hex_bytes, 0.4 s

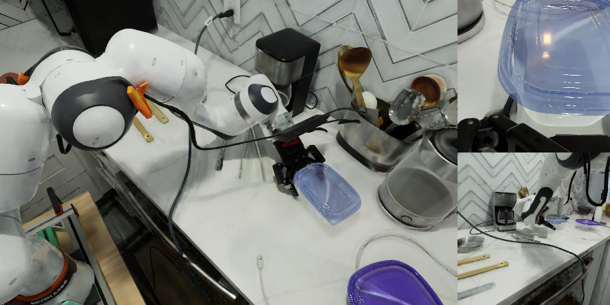R 229 637 396, 46 51 -73, -84 0 -54, 95. Camera 654, 0 77 64, 100 0 0

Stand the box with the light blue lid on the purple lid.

8008007FD80080080000F
